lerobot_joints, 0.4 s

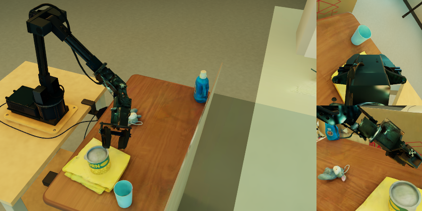R joints -1 7 33 -70 56 77, 307 -126 112, 22 -78 -58, -60 -58 55, 38. Camera 600 -584 730, -26 70 -67, 94 35 0
{"j1.pos": -1.3, "j2.pos": 7.0, "j3.pos": 32.8, "j4.pos": -70.0, "j5.pos": 55.7, "j6.pos": 76.5, "grip.pos": 74}

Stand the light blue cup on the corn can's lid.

{"j1.pos": -4.9, "j2.pos": 15.1, "j3.pos": 25.6, "j4.pos": -71.9, "j5.pos": 55.0, "j6.pos": 93.5, "grip.pos": 92}
